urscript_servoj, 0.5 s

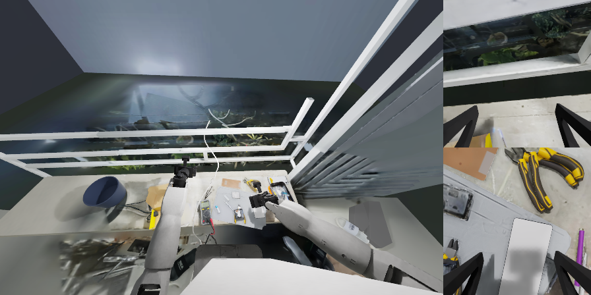R joints -6 -45 51 102 -70 -38 -38, 417 -172 73, 38 11 -92, 27 -96 -1, 80. L joints -7 9 0 -97 0 39 0, 589 290 182, 78 8 -62, -2 -99 -15, 89. Torso joints -310. Base. Camera 161 61 918, 63 0 -77, 0 -100 1
servoj([-0.1024, -0.7849, 0.8945, 1.7759, -1.2242, -0.6610, -0.6553]) # right
rq_move(27) # right
servoj([-0.1173, 0.1594, -0.0043, -1.6980, 0.0003, 0.6891, 0.0007]) # left
rq_move(2) # left
set_torso([-0.310])
set_base([0.000, 0.000, 0.0000])

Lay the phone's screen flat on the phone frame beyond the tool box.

servoj([-0.0351, -0.7848, 0.8498, 1.8003, -1.2951, -0.5978, -0.7587]) # right
rq_move(9) # right
